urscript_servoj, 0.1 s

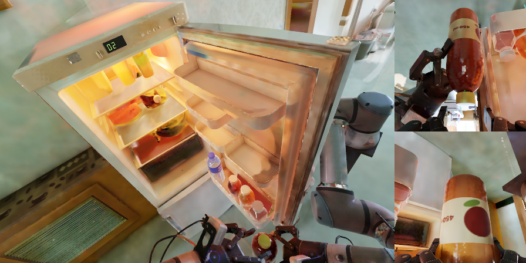R joints 25 -199 57 55 -30 -93, 73 262 141, 78 38 -50, -44 90 0, 70. L joints 53 -153 154 -116 -146 61, 80 280 268, -31 -81 -50, 93 -36 0, 53. Camera 12 381 808, 62 -39 -68, -69 -67 -25
servoj([0.4288, -3.4755, 0.9993, 0.9578, -0.5305, -1.6164]) # right
rq_move(50) # right
servoj([0.9248, -2.6735, 2.6942, -2.0274, -2.5456, 1.0700]) # left
rq_move(101) # left

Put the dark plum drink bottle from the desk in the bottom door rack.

servoj([0.4207, -3.4470, 0.9614, 0.9799, -0.5322, -1.6322]) # right
rq_move(167) # right
rq_move(100) # left
